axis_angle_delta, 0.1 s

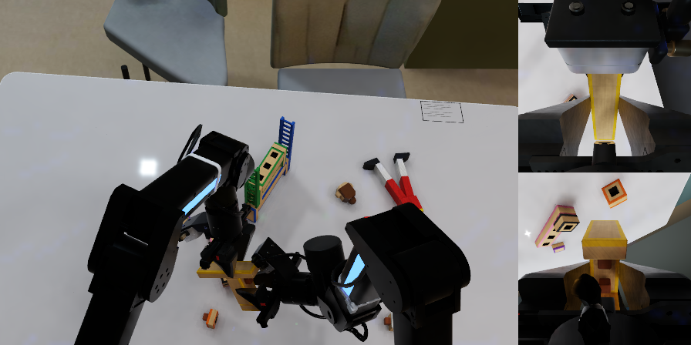R 286 -3 121, 23 84 -50, -80 45 39, 31. L 313 16 154, -49 -12 -87, -80 46 39, 31. Camera 6 -11 1023, 50 -2 -86, -4 -100 1

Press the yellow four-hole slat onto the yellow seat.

right position: -0.1 -0.1 -0.2; rotation: -0.57 0.81 -0.10 1.1; gripper: 0.0
left position: 0.1 0.0 0.2; rotation: -0.44 -0.54 0.72 0.4; gripper: 0.0
